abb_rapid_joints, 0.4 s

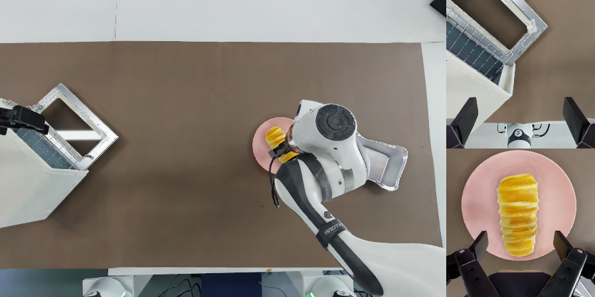R joints 15 8 3 -120 -2 130 -10, 537 -224 79, 0 -1 -100, 50 -87 0, 87. L joints -8 2 3 -91 -1 87 0, 540 413 317, -13 -1 -99, 1 -100 1, 88. Camera 442 -20 846, 11 0 -99, 0 -100 0
T_ROB_R: MoveAbsJ [15.3,8.1,2.9,-120.4,-2.3,129.6,-9.6], vmax, fine, tool0;
T_ROB_R: g_MoveTo 87.2;
T_ROB_L: MoveAbsJ [-7.6,1.7,3.4,-90.8,-1.0,86.8,-0.3], vmax, fine, tool0;
T_ROB_L: g_MoveTo 87.8;

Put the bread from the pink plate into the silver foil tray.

T_ROB_R: MoveAbsJ [15.2,9.7,3.0,-121.5,-2.4,132.4,-9.3], vmax, fine, tool0;
